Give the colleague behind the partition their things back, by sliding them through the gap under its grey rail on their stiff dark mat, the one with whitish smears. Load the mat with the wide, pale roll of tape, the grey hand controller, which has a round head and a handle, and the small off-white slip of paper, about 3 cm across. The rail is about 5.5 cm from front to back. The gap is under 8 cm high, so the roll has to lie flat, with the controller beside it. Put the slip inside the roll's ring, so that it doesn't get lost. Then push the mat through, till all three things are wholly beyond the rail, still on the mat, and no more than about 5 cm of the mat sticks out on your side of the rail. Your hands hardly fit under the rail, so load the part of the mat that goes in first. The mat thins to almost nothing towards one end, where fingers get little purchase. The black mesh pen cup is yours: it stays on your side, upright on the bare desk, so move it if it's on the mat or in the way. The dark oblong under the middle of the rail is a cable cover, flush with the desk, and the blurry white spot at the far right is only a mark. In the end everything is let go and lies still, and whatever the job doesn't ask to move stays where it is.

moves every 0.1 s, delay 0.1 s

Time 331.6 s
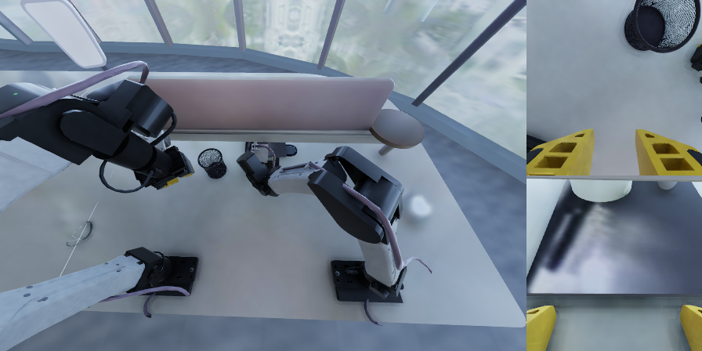C563 R495635341500556583600497502093 L442589297500598520587490549029

R506467475503505503500
R507465478504506505500
R509467479505507505500
R510471481505507505500
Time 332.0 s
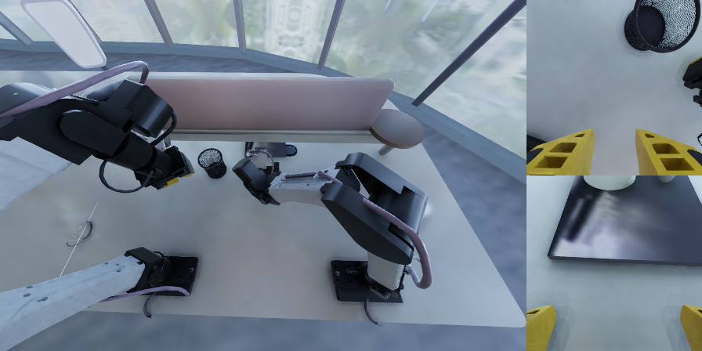C563 R494631332499558581600495505093 L442589297500598520587490549029

R510475482505507504500
R511478489504507504500
R511479490504507504500
R511479491505507504500
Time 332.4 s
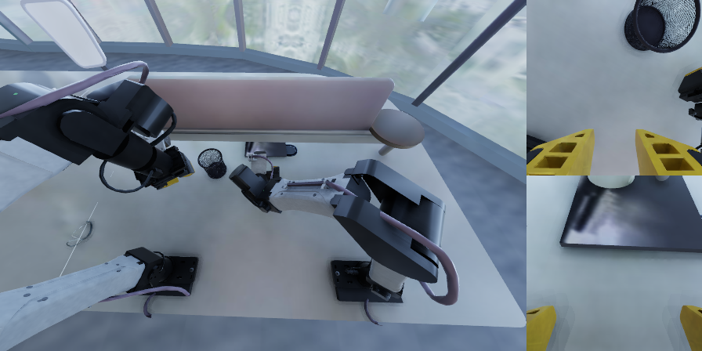C563 R494629326499558582600495504093 L442589297500598520587490549029

R510480492505506504500
R510480493505506503500
R511480493504506503500
R510480494504506504500
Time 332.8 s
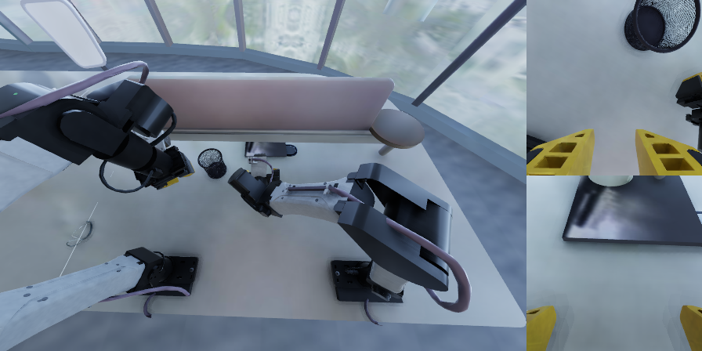C563 R494628323500558582600495504093 L442589297500598520587490549029

R510479494504506504500
R510480493505506504500
R510481496505506504500
R510482498504506504500
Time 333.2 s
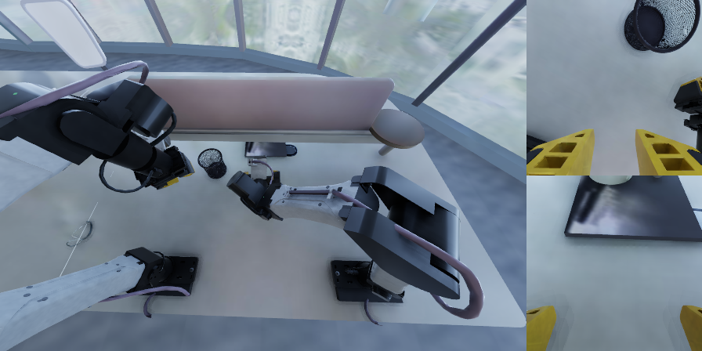C563 R494627320499557582600495504093 L442589297500598520587490549029

R510482501504506504500
R510482501504506503500
R510481502505506503500
R510481502505506504500
